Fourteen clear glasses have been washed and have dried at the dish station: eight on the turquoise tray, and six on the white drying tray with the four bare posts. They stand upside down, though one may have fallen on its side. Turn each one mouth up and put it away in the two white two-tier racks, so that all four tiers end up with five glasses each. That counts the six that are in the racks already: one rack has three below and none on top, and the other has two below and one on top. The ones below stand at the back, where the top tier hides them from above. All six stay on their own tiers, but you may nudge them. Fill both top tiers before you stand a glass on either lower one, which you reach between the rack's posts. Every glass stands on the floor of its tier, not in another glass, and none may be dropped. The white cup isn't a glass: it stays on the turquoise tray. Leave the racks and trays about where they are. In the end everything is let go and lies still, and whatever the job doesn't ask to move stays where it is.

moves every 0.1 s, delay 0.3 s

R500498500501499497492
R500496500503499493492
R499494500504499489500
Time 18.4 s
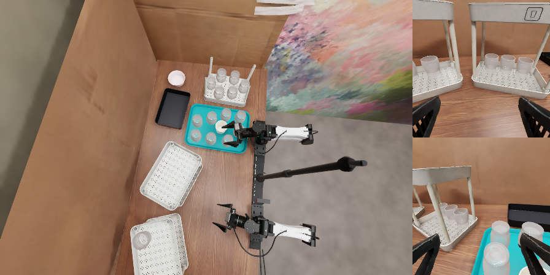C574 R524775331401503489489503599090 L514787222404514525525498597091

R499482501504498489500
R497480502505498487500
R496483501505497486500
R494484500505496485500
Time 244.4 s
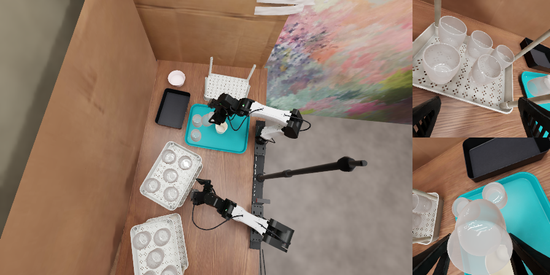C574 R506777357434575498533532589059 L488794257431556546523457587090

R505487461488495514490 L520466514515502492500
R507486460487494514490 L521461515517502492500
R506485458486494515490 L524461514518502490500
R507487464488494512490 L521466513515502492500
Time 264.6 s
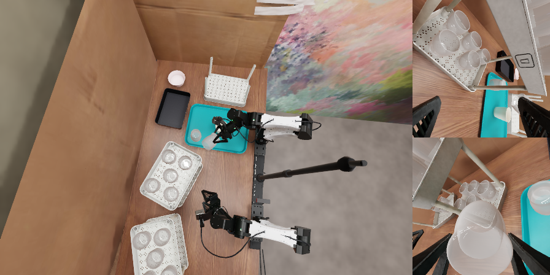C574 R509772325422544456495565576060 L500772245438552559495422563090

R507492476490494503490 L519472516510501496500
R505492478490495502490 L520472515510501494500
R504490477490496505490 L525473517510502491500
R505488474488496506490 L530467520512503490500
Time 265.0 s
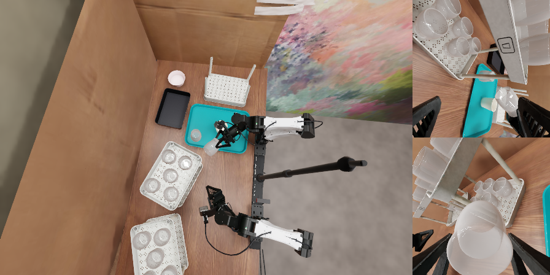C574 R511770317421534449486572568060 L506765251443551564488418555090

R502492483491498503490 L521471514510501495500
R501491484490499502490 L523473514510501492500
R501487481489499504490 L527476515510501487500
R502485480489498505490 L525475515510501488500
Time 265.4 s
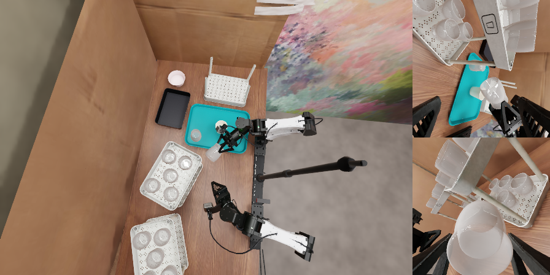C574 R514767309423522441477577559060 L513758256450550570482415549090

R502481480487498506490 L523473518511501486500
R501479479485499507490 L524474522512501483500
R500482483486500504490 L515485520509501486500
R498489491490502500490 L505497514505500490500
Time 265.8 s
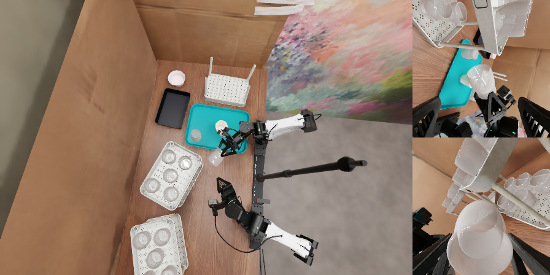C574 R516763303424510436468581550060 L521751261457550575473413542090

R495495497493503499490 L499505508502499494500
R495493498494503500490 L498504507501499497500
R496492497495502501490 L498504506
R496493497496502501490 L497507506
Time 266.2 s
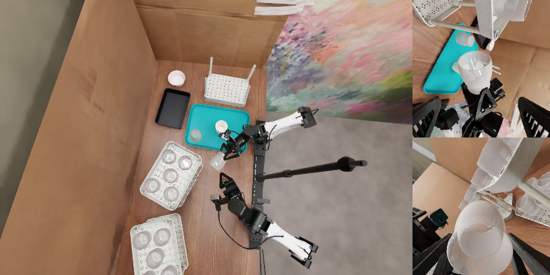C574 R518758297426496433462584538060 L524747267464549579462415536090

R496494496496501502490 L496509505
R496495497497501501490 L497510502
R495499498 L498511500498499498500
R494501499 L499511499498499498500
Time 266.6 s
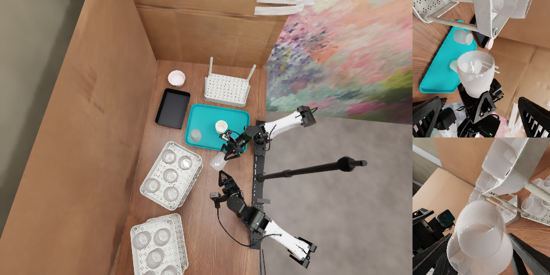C574 R518756296426491434460585534060 L524746269465548580462414535090

R494500499 L499510499498499498500
R495500499 L500509499
R495499499 L500509499
R496498499 L500509499
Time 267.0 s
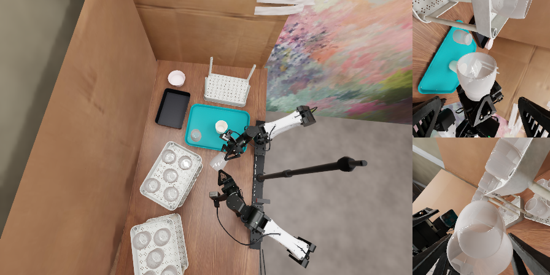C574 R518755296426489434459586532060 L523746270465548580462414535090

R497497500 L500507499
R498495500 L500504499
R499495500
R500495500
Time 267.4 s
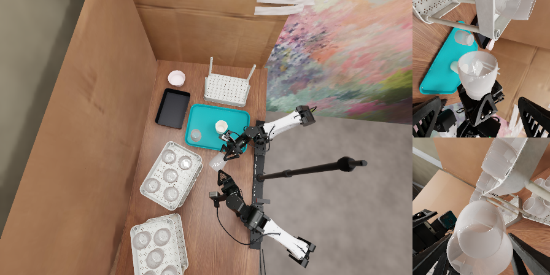C574 R517757296425491434461586532060 L523748270465549580461415535090

R500495500
R500495500
R500495500
R500495500
R500495500
R500495500
R500495500
R500497500
hold
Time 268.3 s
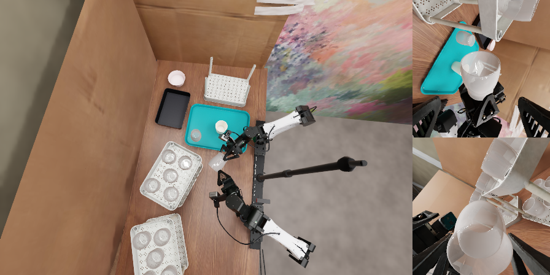C574 R517756296425491435461586532060 L523749269465550579460415536090

hold
hold
L498505509501502499500
L496509518501505498500
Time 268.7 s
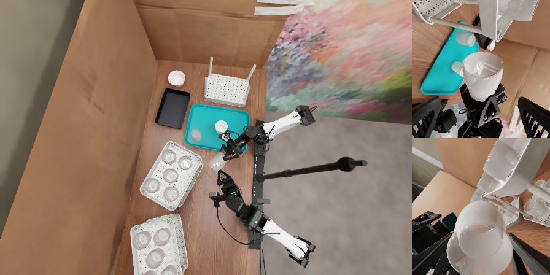C574 R517756296425490435460586532060 L523749269465550579460415536090

L492515525500504498500
L490519527500503498500
L490518527
L488517526
L489514523
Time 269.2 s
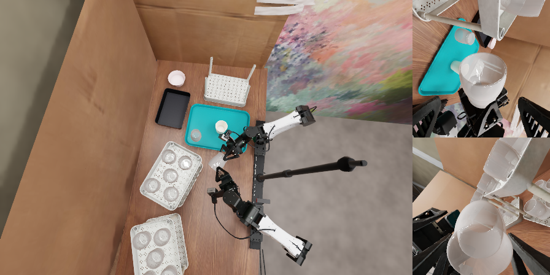C574 R517756296425490435460586532060 L521752275468550581461415537090

L490512520
L493506512
L496501506
L497497502500499501488
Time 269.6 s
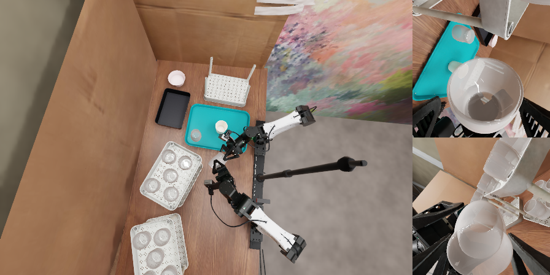C574 R517756296425490435460586532060 L518757283470550581461416537090

L497496502501500502488
L497496502501500502493
L499498502
L499498502
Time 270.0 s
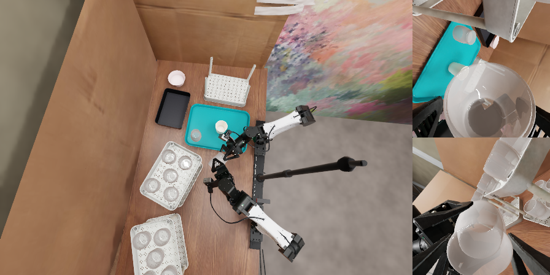C574 R517756296425490435460586532060 L517758285469550581460416537082

L499498502
L499498502500500501474
L499498502500500501474
L500501500499500500483
L500501501499500499483
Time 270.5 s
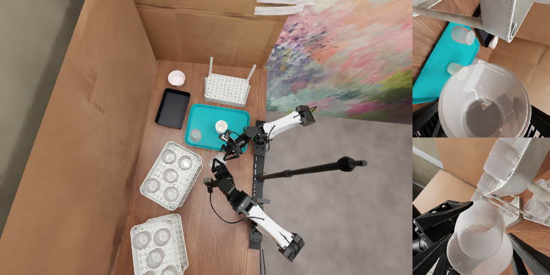C574 R517756295425490434460586532060 L517758285469549581461415537074

L500500501500501499483
R500499501500501500523
R500499500500501500523
R500500500500501500516
R500504500 L500492500
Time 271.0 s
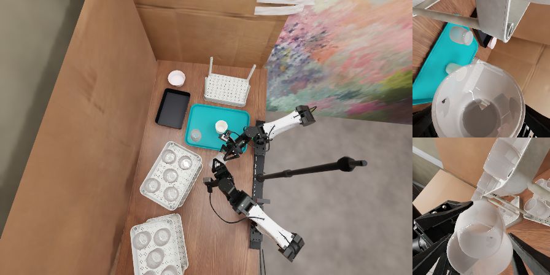C574 R517756295425490434460586532062 L517757286468549581461415537070

R500504499 L500492500
R501504499 L500492500
R507506504 L493487495502501503490
R513508509501498498500 L486482489503502504490
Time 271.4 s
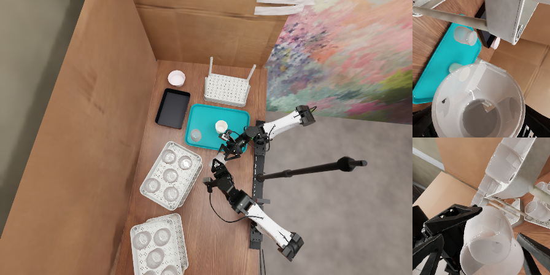C574 R517754296425489435460586532082 L517759286470552580460417538070

R518510514 L483491478498498506490
R520516515501497497500 L482505470493494508490
R519521512501497495500 L486515469490493508490
R505527508507497490500 L487518465488492510490
